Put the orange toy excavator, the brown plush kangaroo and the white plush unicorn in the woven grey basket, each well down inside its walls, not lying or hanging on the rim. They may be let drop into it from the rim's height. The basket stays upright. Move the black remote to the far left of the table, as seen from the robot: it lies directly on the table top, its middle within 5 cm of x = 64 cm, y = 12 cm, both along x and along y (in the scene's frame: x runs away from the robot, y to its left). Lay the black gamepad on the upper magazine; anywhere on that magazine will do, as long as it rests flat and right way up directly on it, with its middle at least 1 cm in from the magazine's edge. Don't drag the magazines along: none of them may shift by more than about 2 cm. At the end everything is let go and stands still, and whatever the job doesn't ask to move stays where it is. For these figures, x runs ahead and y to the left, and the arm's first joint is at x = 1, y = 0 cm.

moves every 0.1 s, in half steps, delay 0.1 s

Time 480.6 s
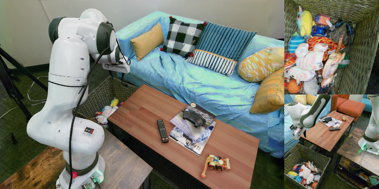C547 R457692464499600499596500471072e451556371

R619484331502474498500
R618490339504474500500
R618490345504472500500
R617490351504474500500
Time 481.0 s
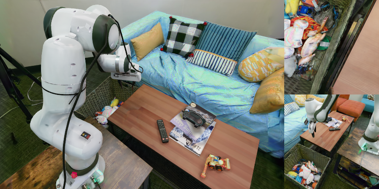C547 R476692438499600498599500485072e457546358

R617488355506474498500
R619488359506474498500
R621488359506476498500
R623488361504478496500
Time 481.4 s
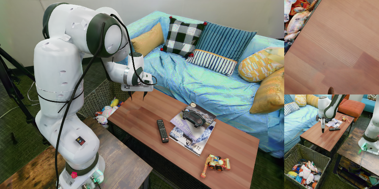C547 R495693414498600498600502498072e461541348

R625490363504478496500
R620490373504480496500
R616490381504482496500
R606490398504486496500
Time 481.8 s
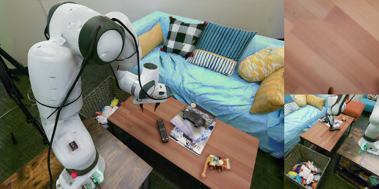C547 R513694391498600498600502509072e465539339

R598490412504490496500
R582490431504492496500
R571492446504494496500
R556492463504494496500
